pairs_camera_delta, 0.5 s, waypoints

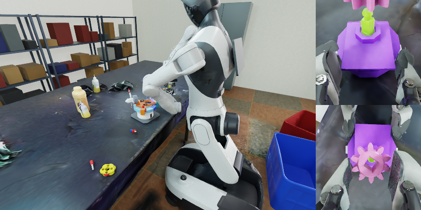R 110 -118 1426, 4 100 -2, -100 4 -8, 46. L 110 -39 1425, -4 -23 97, 100 -2 4, 65. Camera 684, 0 -88 -47

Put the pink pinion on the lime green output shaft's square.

R: position x=-2 y=+8 z=+5 rotation rx=-0.3 ry=+0.8 rz=+0.7 grip=-46 | L: rotation rx=+0.0 ry=+0.1 rz=+0.0 grip=-41
